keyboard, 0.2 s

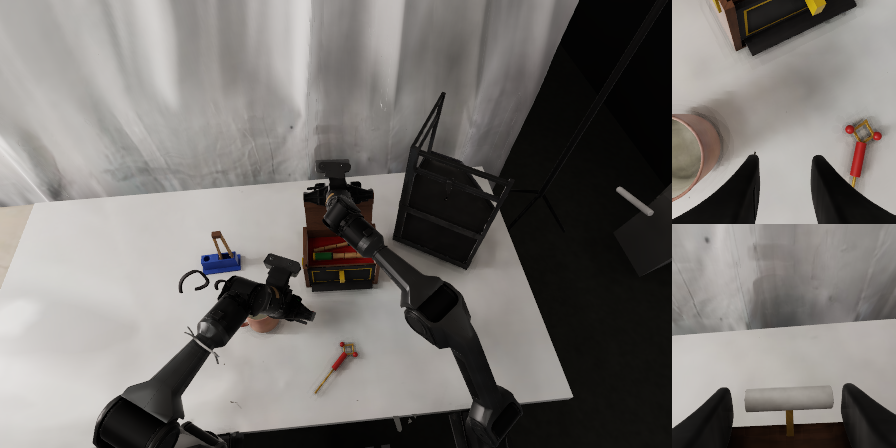R -8 811 670, -3 58 81, 100 -1 4, 63. L -112 872 377, 27 92 30, 89 -12 -43, 32. Camera 1057, -1 82 57, 100 1 0

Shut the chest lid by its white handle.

L> x1
